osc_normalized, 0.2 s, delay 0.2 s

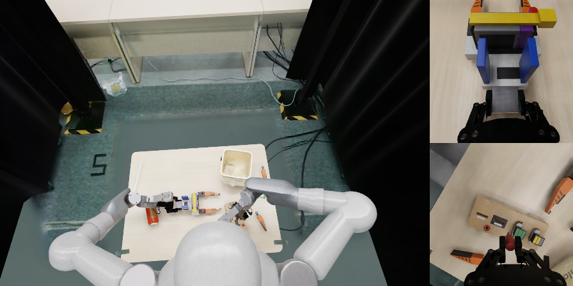R 262 -105 137, -15 20 -97, 81 59 -1, 13. L 355 188 27, 1 -77 -64, -100 -2 0, 36. Camera 48 -8 1299, 46 -1 -89, -6 -100 -2

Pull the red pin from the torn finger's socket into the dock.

[-0.053, -0.061, -0.063, 0.001, 0.003, 0.050, 1.00, 0.000, 0.000, 0.000, 0.000, 0.000, 0.000, 1.00]
